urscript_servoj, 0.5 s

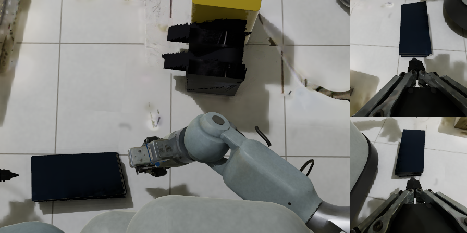R joints -55 72 -28 92 -29 -24 -57, 192 146 104, -16 56 -81, 96 29 1, 0. L joints 104 -25 -26 -75 -6 -33 48, 147 427 99, 9 -57 -81, -99 -14 -1, 0. Camera 99 36 1434, 16 1 -99, 7 -100 0
servoj([-0.9561, 1.2629, -0.4889, 1.6039, -0.5016, -0.4113, -1.0012]) # right
rq_move(255) # right
servoj([1.8231, -0.4404, -0.4618, -1.3132, -0.1116, -0.5719, 0.8314]) # left
rq_move(255) # left

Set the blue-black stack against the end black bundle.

servoj([-0.9466, 1.2712, -0.4962, 1.5894, -0.5098, -0.4232, -1.0109]) # right
servoj([1.8297, -0.4395, -0.4642, -1.3035, -0.1117, -0.5820, 0.8296]) # left
